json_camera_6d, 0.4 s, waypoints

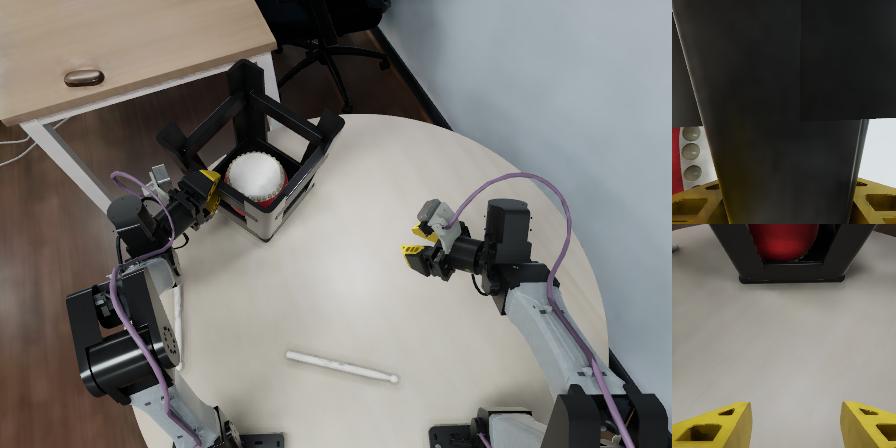R 141 31 797, -73 -19 65, 55 -73 40, 40. L -238 -80 857, 60 -68 43, 15 -44 -89, 40. Camera 889, -2 -50 -87
{"right": {"position": [0.141, 0.031, 0.797], "rotation": [-0.400, -0.654, -0.642, 0.550, -0.732, 0.403], "gripper": 0.040}, "left": {"position": [-0.238, -0.080, 0.857], "rotation": [-0.789, -0.592, 0.162, 0.148, -0.440, -0.886], "gripper": 0.040}}

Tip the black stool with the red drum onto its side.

{"right": {"position": [0.141, 0.031, 0.797], "rotation": [-0.400, -0.654, -0.642, 0.549, -0.732, 0.403], "gripper": 0.038}, "left": {"position": [-0.189, -0.061, 0.827], "rotation": [-0.699, -0.704, -0.127, 0.400, -0.237, -0.886], "gripper": 0.000}}
